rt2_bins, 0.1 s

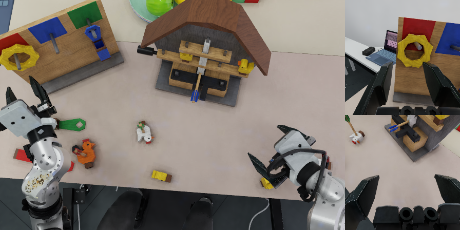R 262 -237 142, 59 54 -60, 72 -69 8, 82. L 330 268 195, 85 52 -4, 53 -84 10, 44. Camera 141 -49 820, 24 2 -97, 7 -100 0

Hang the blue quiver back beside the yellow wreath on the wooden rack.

0 128 128 128 128 128 128 0 128 122 128 130 134 132 110
